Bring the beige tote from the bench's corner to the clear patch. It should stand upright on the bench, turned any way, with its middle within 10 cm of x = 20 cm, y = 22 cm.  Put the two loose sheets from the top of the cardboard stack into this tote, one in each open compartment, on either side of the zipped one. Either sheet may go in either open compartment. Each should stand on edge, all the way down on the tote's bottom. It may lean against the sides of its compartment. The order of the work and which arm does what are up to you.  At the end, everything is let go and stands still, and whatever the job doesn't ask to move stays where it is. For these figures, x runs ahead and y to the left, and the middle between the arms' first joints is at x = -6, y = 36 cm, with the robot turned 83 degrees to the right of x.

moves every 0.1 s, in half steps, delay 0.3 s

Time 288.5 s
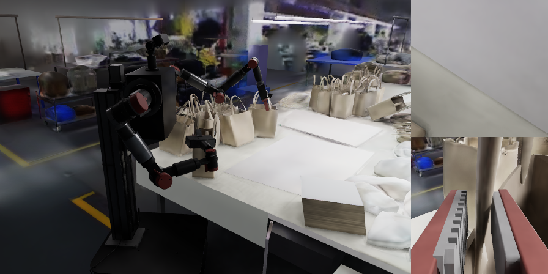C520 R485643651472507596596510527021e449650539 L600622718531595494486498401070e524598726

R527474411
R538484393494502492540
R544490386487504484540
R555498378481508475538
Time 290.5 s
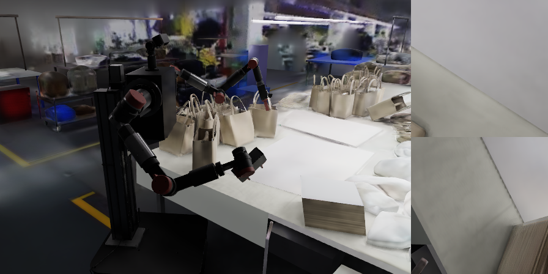C520 R563654546542563565567430525069e466633488 L600622718531595494486498401070e524598726

R597528414479510467500
R570520439485508477500
R545512462491506486500
R519506485496502494500
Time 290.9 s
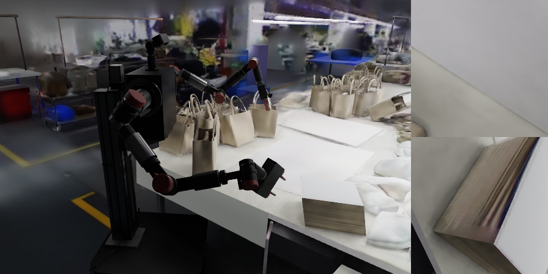C520 R582660529560560553551420533069e468632488 L600622718531595494486498401070e524598726

R504502498
hold
hold
hold
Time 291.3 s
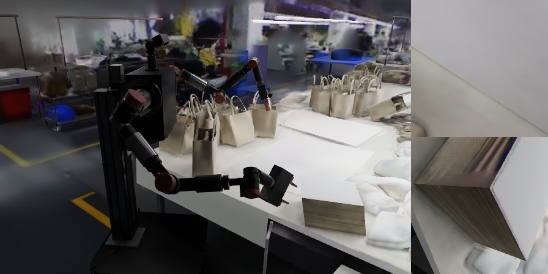C520 R587662524565558548546419535069e470631489 L600622718531595494486498401070e524598726

R518506501500504502500
R534514505500508504500
R558524510498514504500
R576534511496518506500
R583532513496518506500
R583532513496516506500
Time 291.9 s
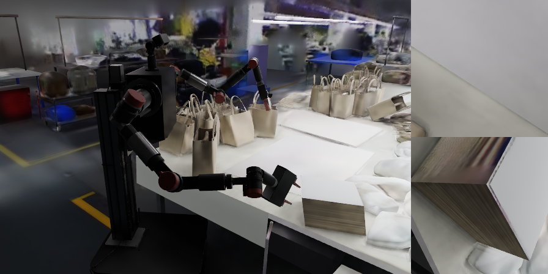C520 R594665525567560544550420533069e475629493 L600622718531595494486498401070e524598726

R558532512498512506500
R534528511498508504500
R514526503
R504524502
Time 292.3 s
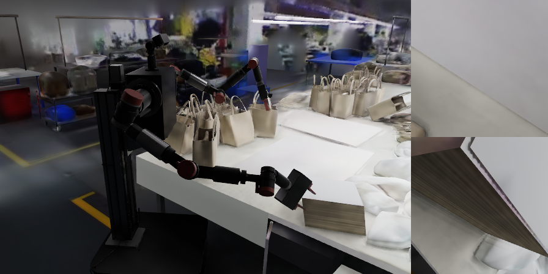C520 R610672527569564535558423528069e487623503 L600622718531595494486498401070e524598726

R500518500
R500514502
R500508500
R498504500
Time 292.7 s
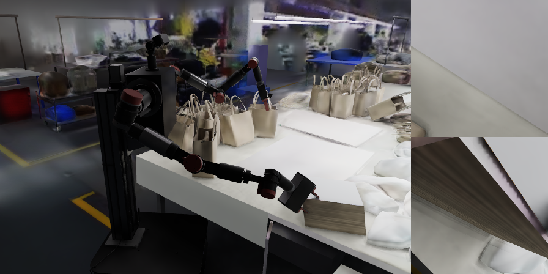C520 R612676527569564533558424527069e490620507 L600622718531595494486498401070e524598726

R490502502
R480504505
R466506507
R458504510
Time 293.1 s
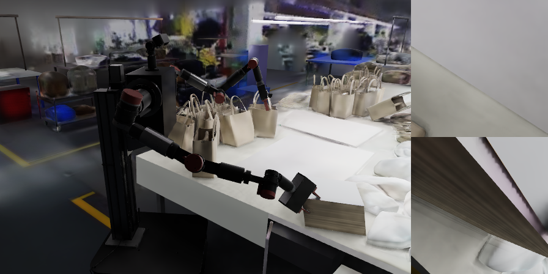C520 R613676528570564533558423527070e489621507 L600622718531595494486498401070e524598726

R454508510
R454506510
R464506505
R472506503e474522499
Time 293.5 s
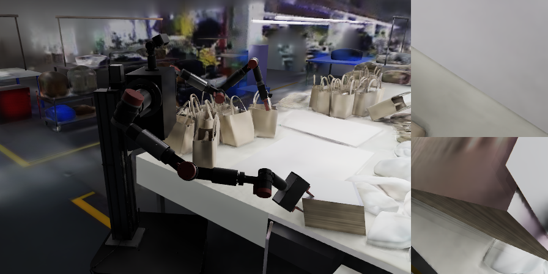C520 R604676530570564533558423527070e481628503 L600622718531595494486498401070e524598726

R486502503e486514505
R494504502
R498486502
R498468500500498500500
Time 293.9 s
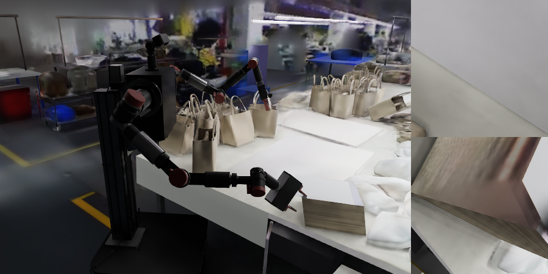C520 R600676530570564532558423527070e477632502 L600622718531595494486498401070e524598726

R497464514504488494484
R495468524508482488484
R491476530511480486491
R491482530511478486500
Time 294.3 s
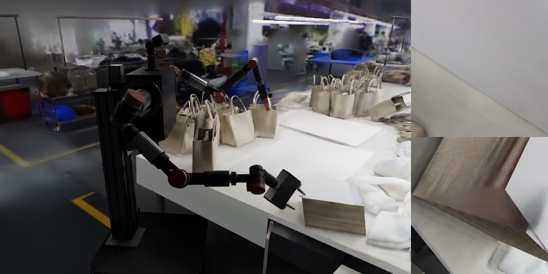C520 R599673532569563536556422530062e476632501 L600622718531595494486498401070e524598726

R493488524508482490500
R495490518506488494500
R496496510504494498500
hold
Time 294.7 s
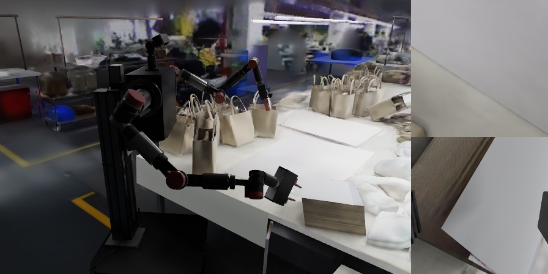C520 R597668538568553550543416532054e475633501 L600622718531595494486498401070e524598726

hold
hold
hold
R506506500502500496472
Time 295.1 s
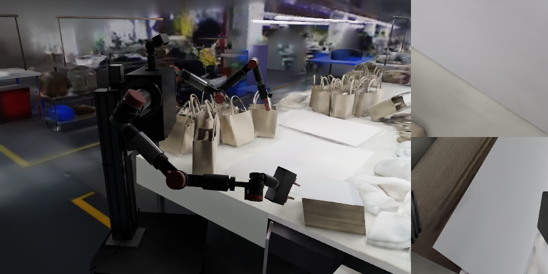C520 R597668539567552552541415532054e476633502 L600622718531595494486498401070e524598726

R514512499504502494472
R514514501506502496481
R510510500506500496493
R504506500502500498470
R502500502500502500472
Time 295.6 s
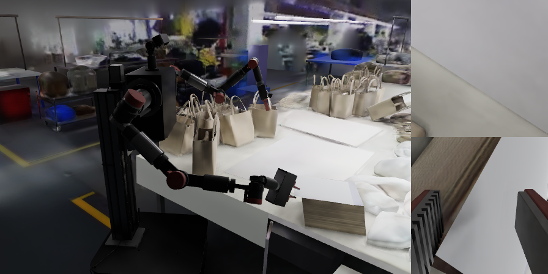C520 R598671539569549554538413530029e476633503 L600622718531595494486498401070e524598726

R500500500500500500481
R500500500502500500489
R500502500502502500490
R500502498500502502490
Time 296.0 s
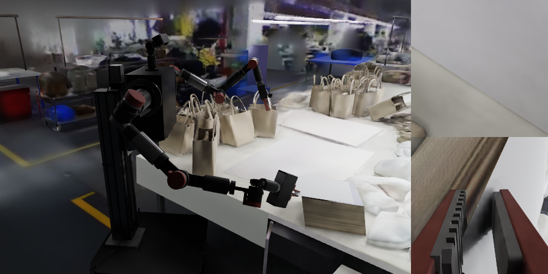C520 R600669539570547554536412529011e476633504 L600622718531595494486498401070e524598726

R500488502e501494484
R504472502
R506444502
R510416506
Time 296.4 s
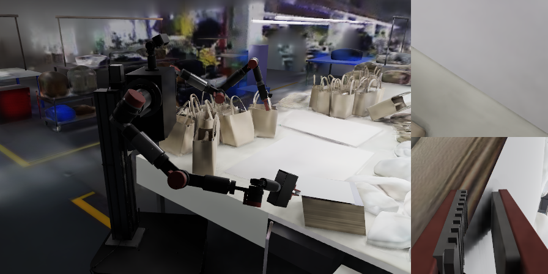C520 R600668540570547554537412528011e477632503 L600622718531595494486498401070e524598726

R514402509
R516396511500498498493
R515388515500498500495
R511382520
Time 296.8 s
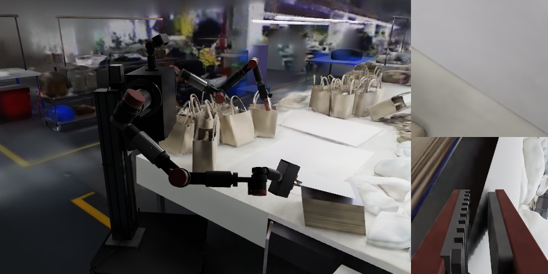C520 R601653541570547554538412528006e479628499 L600622718531595494486498401070e524598726

R469390525506500512500
R429400529513502524500
R407416530515500527500
R397424530517500527499e502496498
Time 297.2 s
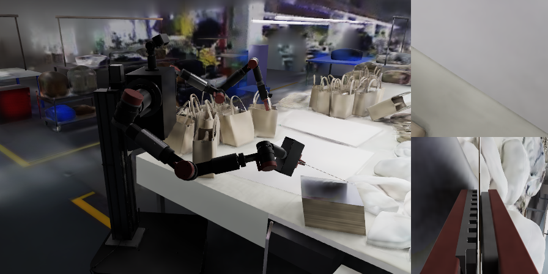C520 R598628547566550556546414524002e485621496 L600622718531595494486498401070e524598726

R391426530517500529499e504496508
R391428532517500531499
R389432534517500531499
R387432536519500531499
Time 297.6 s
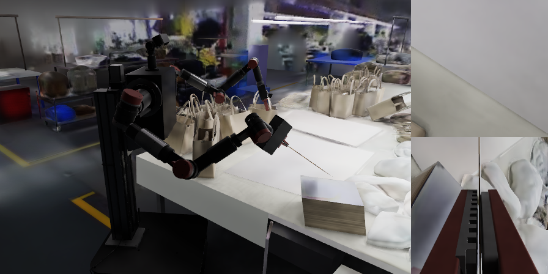C520 R579614552556556561562423513002e486618494 L600622718531595494486498401070e524598726

R385440538519500531499e517494527
R383446540519498531499e517498539
R380454545521498533499
R378460547521500535499
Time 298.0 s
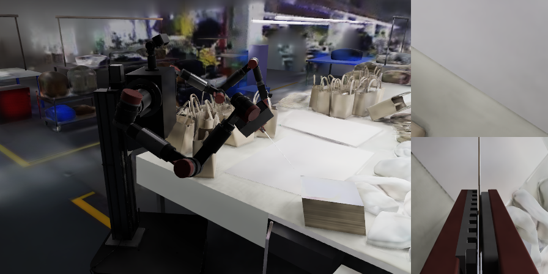C520 R552599560541559570582443501002e489616497 L600622718531595494486498401070e524598726

R376470549521500535499
R376476551521498533499
R376484553521498535499
R376488555521500535499e495528570
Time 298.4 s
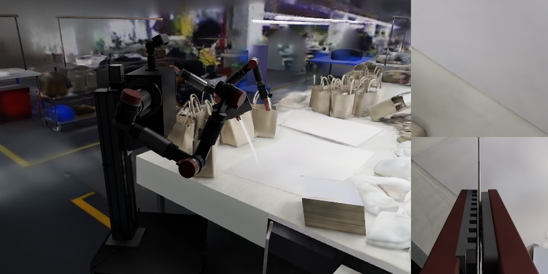C520 R529592569527557578593465493002e491617505 L600622718531595494486498401070e524598726

R380490553521500533499e489530572
R384490552521498533499
R415492537517498523499
R445494524510498512499
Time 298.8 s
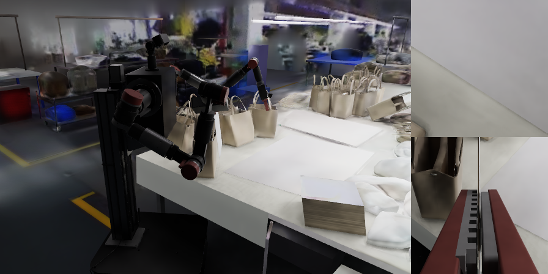C520 R503589580514549586599494488002e490621515 L600622718531595494486498401070e524598726

R474496511504500506499
R492500502
R500500500
hold
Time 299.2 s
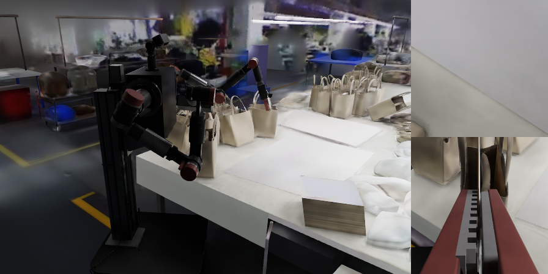C520 R490589585507544589599507488002e488625523 L600622718531595494486498401070e524598726

R503496526498500498499
R506492550494498498499
R509488582490498500499
R512486608488498500499
R510484616486498501499
